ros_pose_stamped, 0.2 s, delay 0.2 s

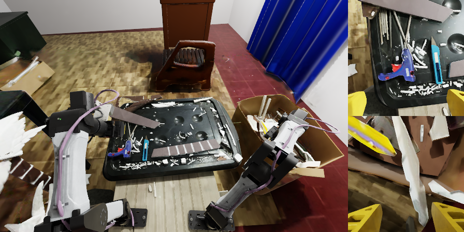R 340 -548 72, 22 -26 -94, -77 -64 0, 51. L 276 243 252, 49 0 -87, 2 -100 0, 79. Camera -58 -45 754, 64 3 -77, 3 -100 -2
right_pose: {position: {x: 0.3397, y: -0.5484, z: 0.0721}, orientation: {x: 0.891, y: -0.421, z: 0.157, w: 0.073}}
right_gripper: {position: 0.0506}
left_pose: {position: {x: 0.2757, y: 0.2430, z: 0.2524}, orientation: {x: 0.968, y: 0.008, z: 0.251, w: 0.000}}
left_gripper: {position: 0.0793}

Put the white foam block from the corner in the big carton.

right_pose: {position: {x: 0.2869, y: -0.4159, z: 0.0798}, orientation: {x: 0.906, y: -0.423, z: -0.006, w: 0.001}}
right_gripper: {position: 0.0556}
left_pose: {position: {x: 0.2757, y: 0.2430, z: 0.2523}, orientation: {x: 0.968, y: 0.008, z: 0.251, w: 0.000}}
left_gripper: {position: 0.0798}
